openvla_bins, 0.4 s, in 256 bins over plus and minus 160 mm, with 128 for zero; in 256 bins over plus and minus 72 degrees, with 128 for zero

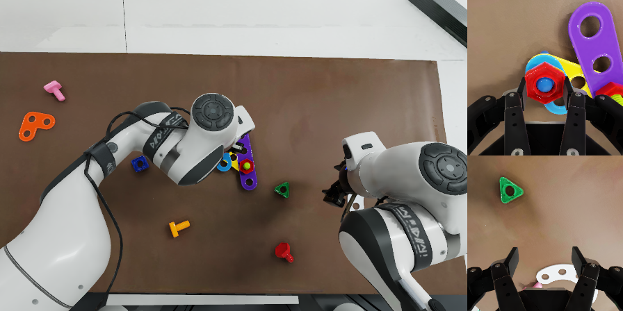R 272 70 632, -2 16 99, 51 -85 14, 74. L -43 -25 716, -3 14 99, 96 27 -1, 44. Camera 760, 2 -15 -99

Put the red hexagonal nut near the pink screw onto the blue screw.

128 128 128 128 128 128 215 128 128 129 127 138 191 13
